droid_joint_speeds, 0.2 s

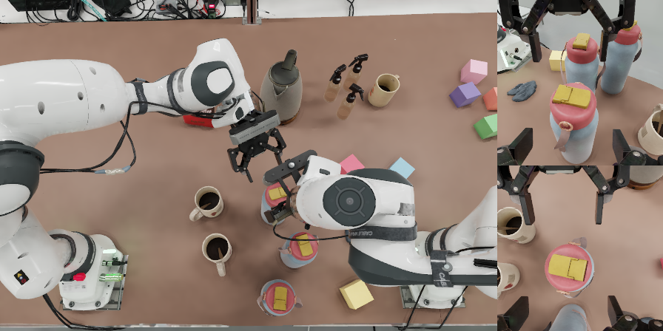R joints 63 -24 18 -146 -9 134 59, 104 -81 275, 24 14 -96, 47 -88 -1, 86. L joints -49 14 -4 -113 -50 108 123, 190 -23 251, -66 -35 -66, -47 88 0, 85. Camera -89 8 1036, 36 2 -93, -1 -100 -2

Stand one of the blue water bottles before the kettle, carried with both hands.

[-0.08, 0.13, 0.04, -0.06, -0.07, 0.19, 0.04, 0.00, -0.04, 0.04, -0.07, -0.07, -0.06, 0.14, 0.02, 0.00]
